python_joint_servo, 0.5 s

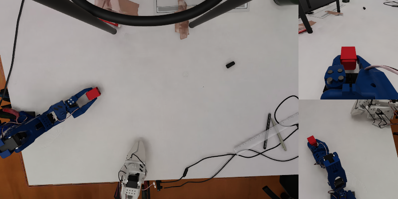R joints -25 16 56 -50 93, 248 123 40, 84 39 -38, 42 -91 0, 29. Camera 448 295 758, 0 -26 -97, 100 -1 0
arm.servo_j([-0.434, 0.284, 0.981, -0.873, 1.622])
arm.gripper.move(0.029)

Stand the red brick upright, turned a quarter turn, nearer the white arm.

arm.servo_j([-0.273, -0.093, 0.635, 0.512, 1.550])
arm.gripper.move(0.000)
